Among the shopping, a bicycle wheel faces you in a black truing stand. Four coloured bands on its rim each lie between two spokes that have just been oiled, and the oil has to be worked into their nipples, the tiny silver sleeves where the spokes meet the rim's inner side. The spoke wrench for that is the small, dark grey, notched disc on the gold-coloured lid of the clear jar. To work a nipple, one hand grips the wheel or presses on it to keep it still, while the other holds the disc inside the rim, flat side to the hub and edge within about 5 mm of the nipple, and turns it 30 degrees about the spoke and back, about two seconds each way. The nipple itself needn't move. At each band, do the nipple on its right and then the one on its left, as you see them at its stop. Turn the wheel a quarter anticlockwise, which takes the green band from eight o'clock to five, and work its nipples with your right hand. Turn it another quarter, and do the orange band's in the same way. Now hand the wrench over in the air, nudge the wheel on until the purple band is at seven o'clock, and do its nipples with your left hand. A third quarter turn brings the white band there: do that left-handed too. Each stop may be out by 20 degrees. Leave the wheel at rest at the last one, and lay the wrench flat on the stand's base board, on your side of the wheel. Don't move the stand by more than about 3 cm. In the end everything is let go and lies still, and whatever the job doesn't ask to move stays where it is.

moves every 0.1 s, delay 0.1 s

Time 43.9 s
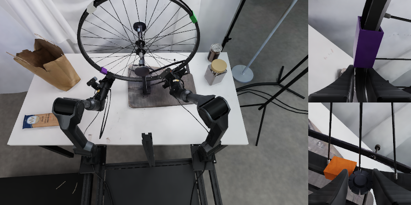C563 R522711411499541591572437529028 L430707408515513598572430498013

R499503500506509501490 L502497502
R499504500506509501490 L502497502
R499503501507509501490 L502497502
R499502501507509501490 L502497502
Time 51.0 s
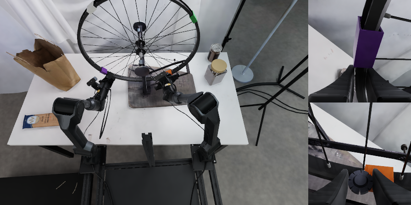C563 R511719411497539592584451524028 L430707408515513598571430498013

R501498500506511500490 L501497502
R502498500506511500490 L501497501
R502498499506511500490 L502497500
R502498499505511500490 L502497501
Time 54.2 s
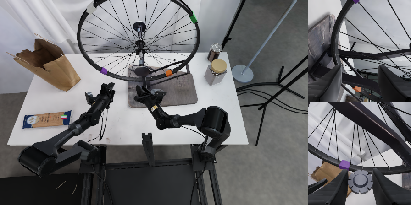C563 R474687370446502584559572536028 L441692374531530590506405530045

R481476479495489522490 L520489479485503477500
R487480486497493516490 L521489479484504477500
R494484492500496509490 L522488480483504478500
R499488496502499504490 L523488481482505478500
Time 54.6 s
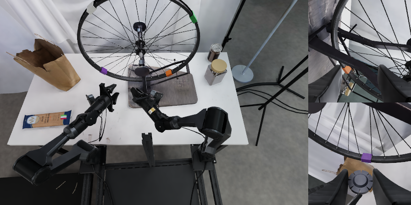C563 R468683365438498579542583535028 L447688369542534584484412544045

R501490498502500502490 L524489481481505479500
R502490498 L525490482480505481500
R502491498 L525490483479505481500
R502493499 L525492486479505484500
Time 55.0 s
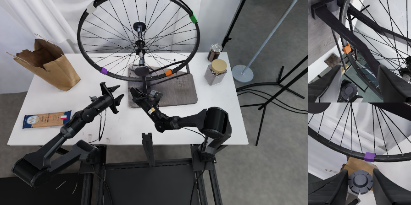C563 R468682365438497579541584536028 L454683364554539575468427561045

R502496500 L523496489481505488500
R501498500 L519498492483504490500
L516502495486503493500
L515504497489503495500
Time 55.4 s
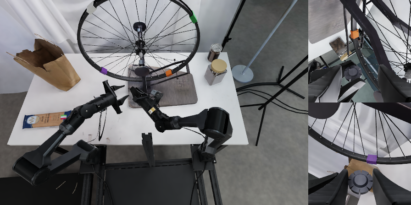C563 R469681365438495579541583537028 L460681362562543566464441572045

L513504499491503496500
L512503499492502497500
L512503499492503497500
L512503499493503498500
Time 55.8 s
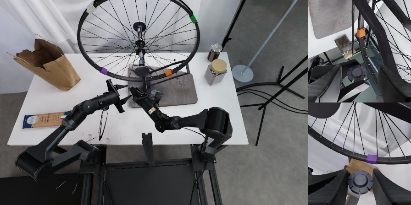C563 R469681365439495579541583537028 L463682363564546562464447577045

L510503498493503498500
L507503498495502498500
L505503497496501499500
L504503497497501499500
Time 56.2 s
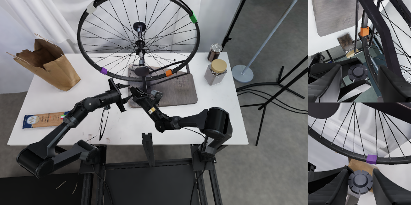C563 R469681365439495579541583537028 L465682363565547559464450579045

L503502497497501499500
L503502498
L503502498
L502501498
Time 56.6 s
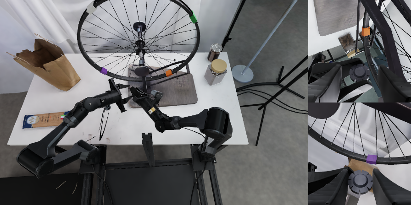C563 R469681365439495579541583537028 L466683363566548558465451580045

hold
hold
hold
hold
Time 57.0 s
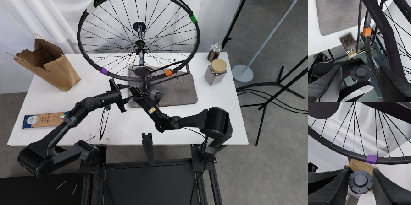C563 R469681365439495579541583537028 L466683363566548557465452581045

hold
L502500503
L505501504
L506501506
L504500505
L503499507
L504499509
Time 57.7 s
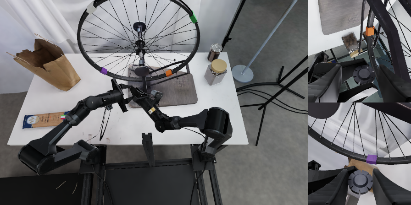C563 R469681365439495579541583537028 L468684363567549556466454582045

L503499508
L501498507
L500498506
L499498505
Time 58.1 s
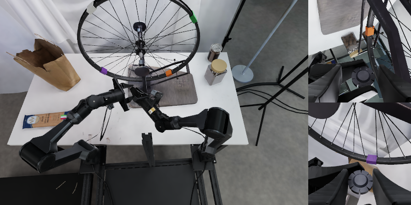C563 R469681365439495579541584537028 L469684364567549556466454582045

L499498504
L499498504
L499498503
L499499502501499500460
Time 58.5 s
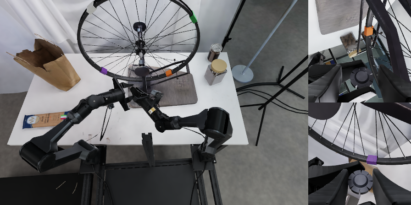C563 R469680365439495579541584537028 L469684365567549557465454581045

L500499501501499500460
R499502499 L500499501501499500470
R499502499 L500500500500500500473
R498503499 L500500500500500500473
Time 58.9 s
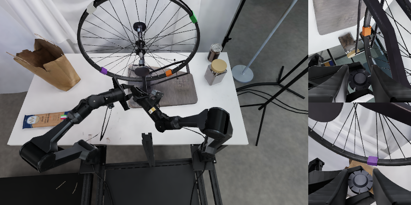C563 R469680365439494579541584537028 L469683365566548557464453581028

R499503499 L500500499500500500473
R499502499
R499502499
R499502499
R499502499
R499502499
R499502499
R499502499
R499502499
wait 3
R499501499500500500519
R499501500500500500519
R499501500500500500514
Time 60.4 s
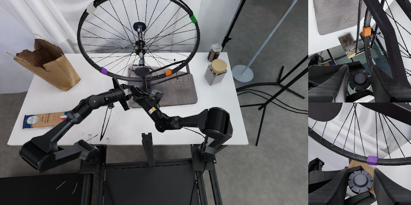C563 R469680364439495579540584537044 L469684365566548557465453581028

hold
hold
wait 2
R508500495 L492496497501500500490
R514499489 L484494492502500501490
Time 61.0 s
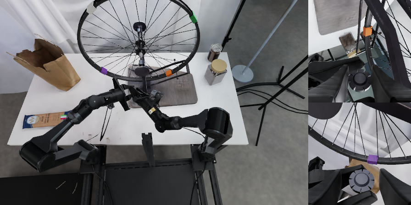C563 R469680364439495579540584537045 L469684365566548557465453581028

R526499486502500498500 L481493489507501503490
R537495488503500497500 L481497488510502505490
R547497499504504496500 L482499494514501508490
R549496507506506495500 L485504497514501509490
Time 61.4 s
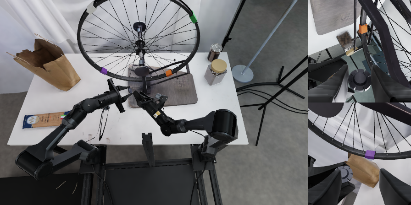C563 R477682359437497578543582538045 L463680361566544561467444576028

R549496511507506495500 L486505500514500509490
R534495508506504496500 L490504501510500507490
R533496510505506496500 L491505503510500507490
R536497514505508495500 L491507505510500509490
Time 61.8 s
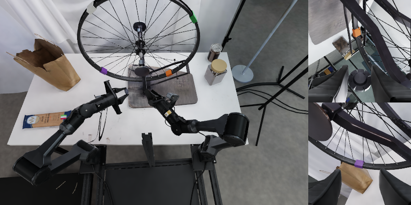C563 R489682362441497581550577540045 L460681362562541567472432568028

R543498518506510494500 L490509507512500511490
R533498513505507496500 L493507505509500508490
R532498514504508495500 L495507506509500509490
R535498518504510494500 L495508507509500510490
